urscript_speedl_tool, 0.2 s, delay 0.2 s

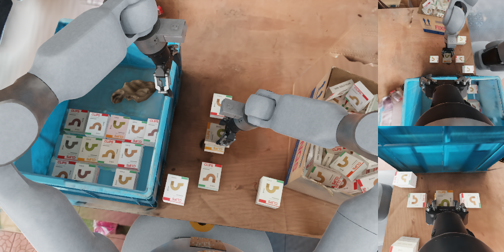R 101 1108 373, -33 94 6, 19 1 98, 63. L -36 849 442, 25 97 -5, -18 -1 -98, 101. Camera 1177, 0 94 34, 100 0 0

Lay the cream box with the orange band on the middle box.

speedl(in_tool([-0.007, 0.000, 0.020, 0.00, 0.00, 0.00]), a=5) # right
rq_move(200) # right
speedl(in_tool([0.000, 0.000, 0.000, 0.00, 0.00, 0.00]), a=5) # left
rq_move(0) # left
